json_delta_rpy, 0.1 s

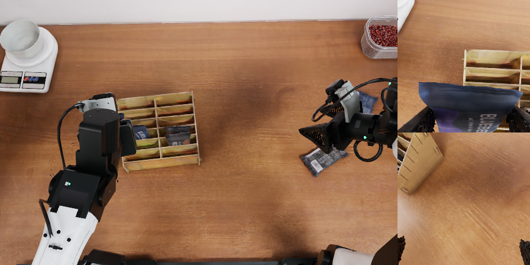R 323 -220 186, 42 65 -64, 67 -69 -27, 86. L 307 232 221, 75 12 -65, 16 -99 0, 51. Camera 15 35 901, 37 1 -93, -1 -100 -2

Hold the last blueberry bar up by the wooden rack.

{"right": {"position": {"x": 6.0, "y": -11.2, "z": -4.9}, "rotation": {"roll": -1.2, "pitch": 1.7, "yaw": -3.6}, "grip": 1.00}, "left": {"position": {"x": -0.5, "y": -9.0, "z": 2.9}, "rotation": {"roll": 0.5, "pitch": -3.8, "yaw": -1.3}, "grip": 0.47}}
